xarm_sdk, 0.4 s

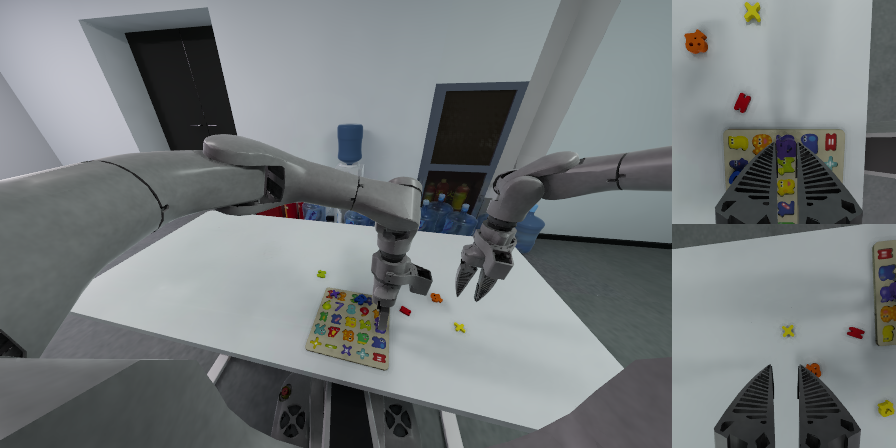R 195 -369 84, 0 2 -100, 35 94 2, 41. L 137 -102 42, 0 0 -100, -97 24 0, 30. Base. Camera -238 26 581, 87 0 -50, 0 -100 -1
right.set_servo_cartesian([194.9, -368.6, 83.7, 179.0, -0.5, 159.6])
right.set_gripper_position(289)
left.set_servo_cartesian([136.7, -102.3, 42.0, 179.9, -0.1, -103.8])
left.set_gripper_position(215)
base.move(0.0, 0.0, 0.0)

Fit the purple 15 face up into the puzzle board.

right.set_servo_cartesian([196.1, -374.8, 85.0, 180.3, -0.5, 159.8])
right.set_gripper_position(291)
left.set_servo_cartesian([138.5, -104.1, 36.9, 180.0, 0.0, -104.1])
left.set_gripper_position(180)
base.move(-0.1, -0.1, 0.0)
